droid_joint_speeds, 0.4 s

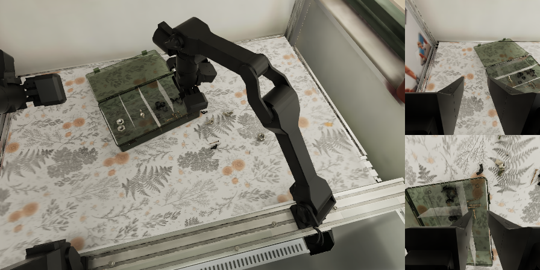R joints 32 130 123 -76 0 113, 399 -57 114, 11 7 -99, -98 -15 -11, 22. L joints -1 71 74 -46 0 0, 352 300 282, 74 -1 -67, -2 -100 -1, 35. Camera -119 7 716, 52 -12 -84, -23 -97 0

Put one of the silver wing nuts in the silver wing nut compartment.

[-0.39, -0.18, -0.68, 0.31, 0.00, -0.01, 0.74, 0.00, 0.00, 0.00, 0.00, 0.00, 0.00, 0.59]
